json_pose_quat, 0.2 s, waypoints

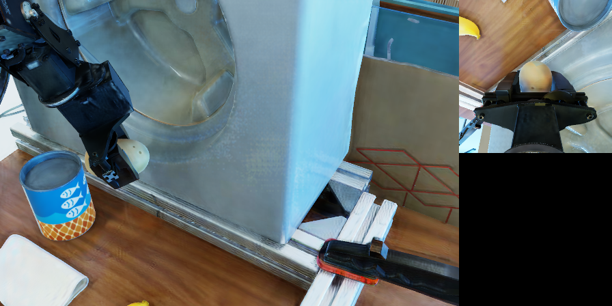R 253 76 127, 32 -12 -94, 62 78 11, 37. Camera 27 -212 421, 63 44 -64, 55 -83 -3
{"arm": {"position": [0.253, 0.076, 0.127], "rotation": [0.174, 0.334, 0.926, -0.004], "gripper": 0.037}}

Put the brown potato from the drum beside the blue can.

{"arm": {"position": [0.241, 0.060, 0.073], "rotation": [0.126, 0.332, 0.934, -0.035], "gripper": 0.030}}
